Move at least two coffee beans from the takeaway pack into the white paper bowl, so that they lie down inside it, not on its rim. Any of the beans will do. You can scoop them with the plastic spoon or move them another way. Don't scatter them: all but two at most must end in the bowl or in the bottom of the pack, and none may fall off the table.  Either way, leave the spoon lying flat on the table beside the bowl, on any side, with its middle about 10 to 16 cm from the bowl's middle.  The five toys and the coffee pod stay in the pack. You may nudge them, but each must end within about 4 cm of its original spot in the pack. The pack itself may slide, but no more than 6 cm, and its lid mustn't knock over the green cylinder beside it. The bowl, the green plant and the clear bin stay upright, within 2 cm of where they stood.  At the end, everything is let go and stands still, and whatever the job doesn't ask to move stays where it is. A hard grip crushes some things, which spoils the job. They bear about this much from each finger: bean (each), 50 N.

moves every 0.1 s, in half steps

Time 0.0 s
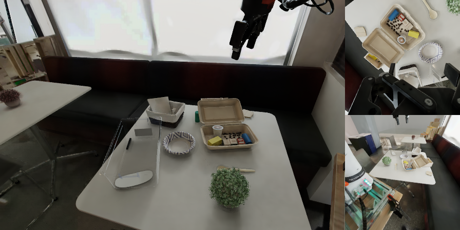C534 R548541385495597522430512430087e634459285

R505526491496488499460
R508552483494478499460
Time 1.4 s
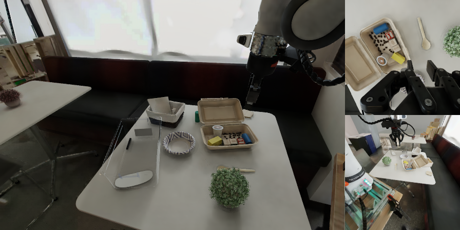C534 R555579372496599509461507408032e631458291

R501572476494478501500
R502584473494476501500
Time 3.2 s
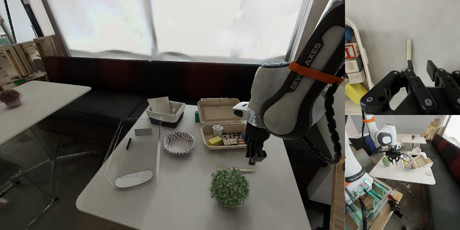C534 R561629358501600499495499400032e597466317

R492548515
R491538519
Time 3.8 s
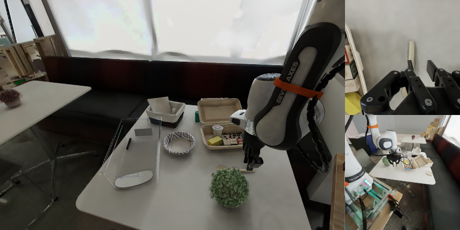C534 R560636358501600499495499400032e590471323

R490524513
R490522513
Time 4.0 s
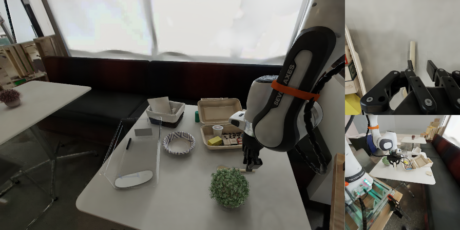C534 R560637358501600499495499400032e589472324

R490520513
R492514513
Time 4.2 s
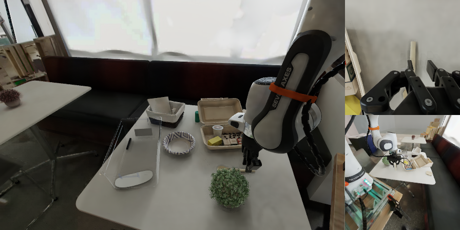C534 R560639358501600499495499400032e588473326

R492508513
R492504513
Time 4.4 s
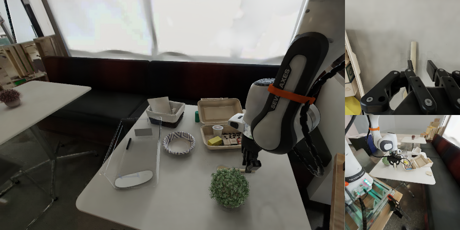C534 R560640359501600499495499400032e587474326

R492502513
R494500513
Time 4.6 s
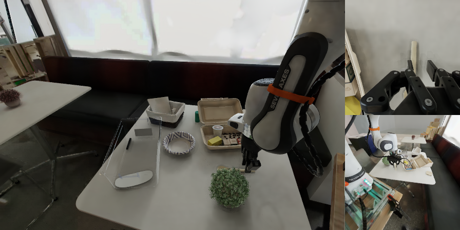C534 R560640359501600499495499400032e587474326

R493500511
R495500511
R495500511
R495500511
R493500511
R493500511
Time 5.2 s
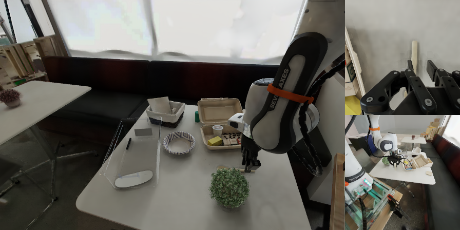C534 R559640359501600500495500400032e587474326

R495502509
R495502507
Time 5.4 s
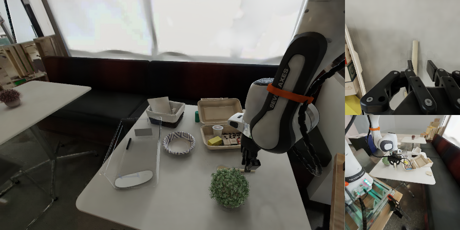C534 R559640359501600500496500400032e588474326

R497502506
R497502506
R497502506
R497502506
R497500506
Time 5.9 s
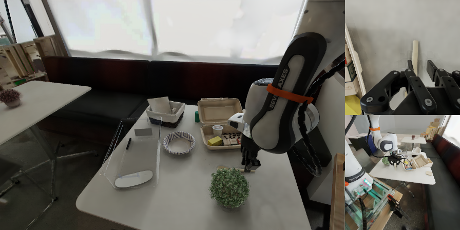C534 R559640359500600500496500400032e587474327

R497500506
R497500504
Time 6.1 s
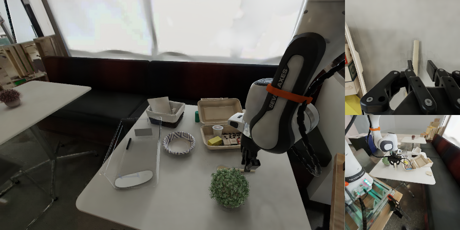C534 R559640360500600500496500400032e587474327

R496500503
hold
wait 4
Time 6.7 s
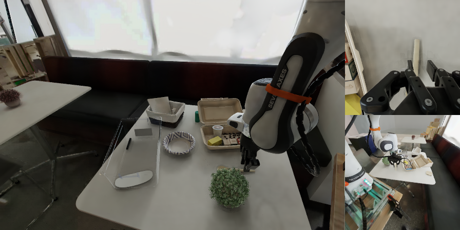C534 R559640360500600500496500400032e587474327

hold
R504504503
R509508505
R509508505500498500500
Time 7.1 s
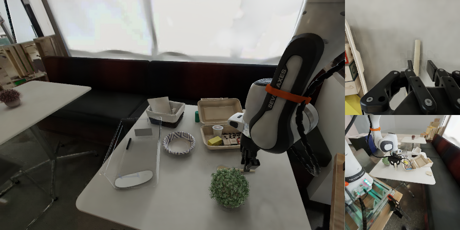C534 R559640360500600500496500400032e587474327

R508512503
R506516501
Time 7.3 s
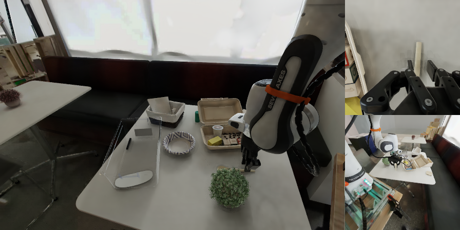C534 R560641361500600500496500400032e587475328

R502512500
R500512500
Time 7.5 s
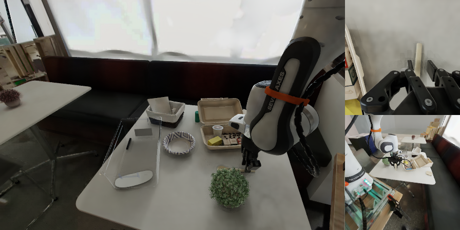C534 R560642361500600500497500400032e587476329

R500510500
R498510500
